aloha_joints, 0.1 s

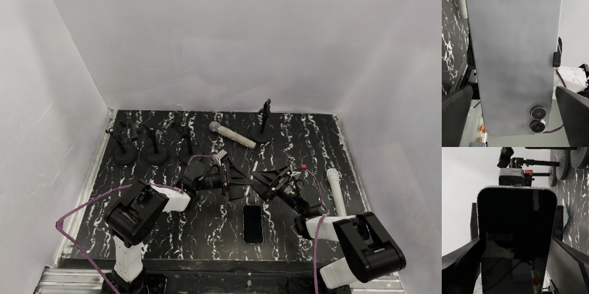R joints 16 91 20 71 -28 91, 318 -92 176, 70 71 -1, -1 0 -100, 71. L joints -33 111 49 62 49 -91, 284 -65 177, 13 -99 0, 2 0 100, 90. Camera -82 36 943, 57 -1 -82, 1 -100 2
[-0.585, 1.943, 0.847, 1.087, 0.852, -1.591, 0.99, 0.286, 1.581, 0.345, 1.243, -0.493, 1.592, 0.79]

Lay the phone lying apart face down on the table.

[-0.585, 1.943, 0.847, 1.087, 0.852, -1.591, 0.96, 0.286, 1.581, 0.345, 1.243, -0.493, 1.592, 0.33]
